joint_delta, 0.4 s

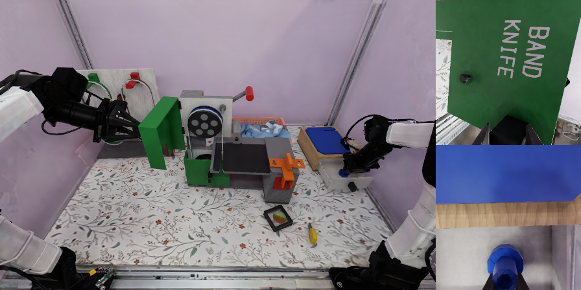R joints -14 102 68 -38 -6 -19, 374 -484 60, 34 2 -94, 7 -100 1, 19. L joints -4 84 89 -71 62 -28, 277 229 326, 12 -90 -43, 6 -42 91, 35. Camera -174 6 647, 77 1 -64, 0 -100 -1

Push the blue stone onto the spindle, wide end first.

R500477555419500501481 L500500500500500500495
